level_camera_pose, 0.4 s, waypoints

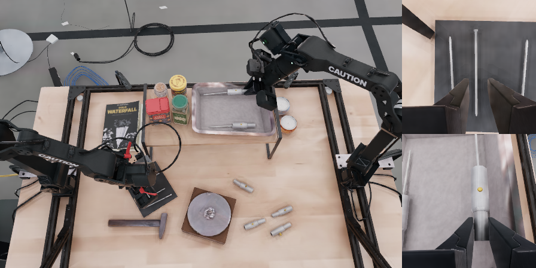R 140 845 531, -58 82 -1, 0 2 100, 12. L -187 1008 299, 24 95 20, 58 2 -81, 16. Camera 1046, 0 91 42, 100 0 0
R535711383442582499500502600012 L453752325524595520558502419016

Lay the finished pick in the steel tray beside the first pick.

R535719383442582499500501600000 L454758326524595519558502418017
